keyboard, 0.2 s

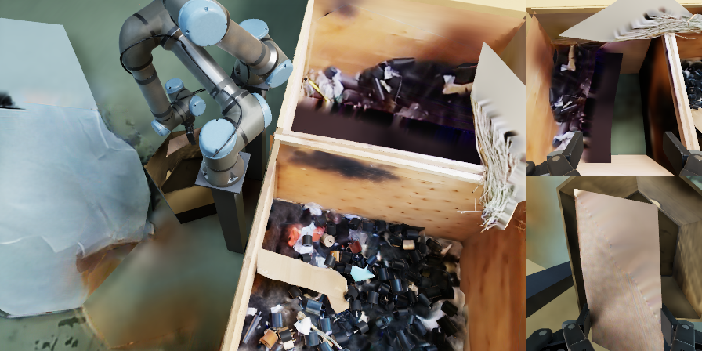R -326 1631 1004, 10 97 -21, -18 23 96, 74. L 342 882 1094, 47 88 -11, -23 0 -97, 87. Camera 2229, 0 90 44, 100 0 0

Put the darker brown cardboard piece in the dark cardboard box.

R> f3 x40
